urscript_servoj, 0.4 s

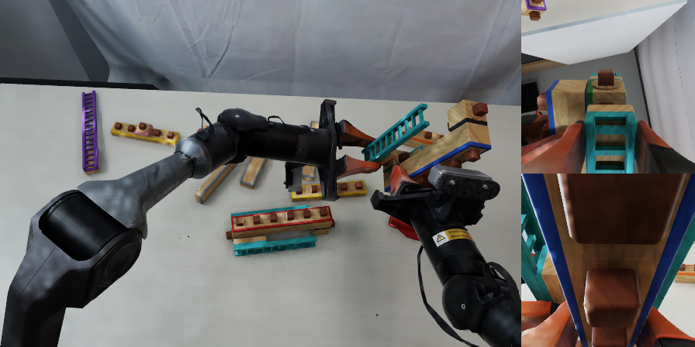R joints 19 70 -24 23 -25 0, 347 -221 236, 95 13 -28, 5 -96 -28, 31. L joints -26 130 -102 -90 51 -60, 385 -165 230, 6 -96 -26, 97 0 23, 31. Camera -7 -9 758, 55 3 -83, 5 -100 0
servoj([0.3263, 1.2299, -0.4267, 0.4079, -0.4408, -0.0016]) # right
rq_move(175) # right
servoj([-0.4481, 2.2667, -1.7817, -1.5730, 0.8854, -1.0474]) # left
rq_move(176) # left

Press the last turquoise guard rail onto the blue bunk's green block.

rq_move(255) # right
servoj([-0.4570, 2.2814, -1.7981, -1.5640, 0.8806, -1.0542]) # left
rq_move(255) # left
